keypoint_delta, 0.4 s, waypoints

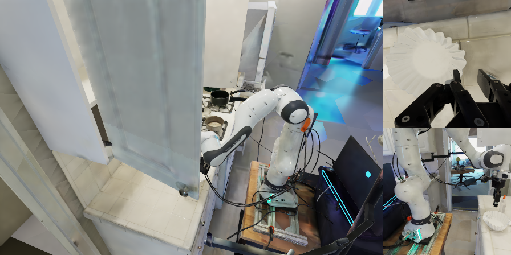R 22 941 771, 7 99 13, -42 15 -89, 32. Camera 1041, 0 61 80, 100 0 0

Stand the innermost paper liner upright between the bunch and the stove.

R504497502503496510498500503
